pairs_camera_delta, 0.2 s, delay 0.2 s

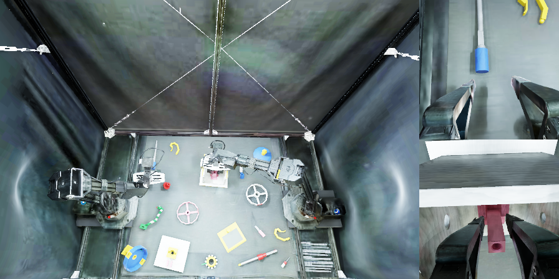R 27 174 1238, -4 46 89, 100 9 -1, 25. L -295 165 1225, 0 -26 97, 100 1 0, 45. Camera 1236, 3 -46 -89

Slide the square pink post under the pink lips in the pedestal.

R: position x=-1 y=+17 z=-9 rotation rx=+5.0 ry=+0.8 rz=-0.1 grip=-1 | L: position x=+0 y=+0 z=+0 grip=-1
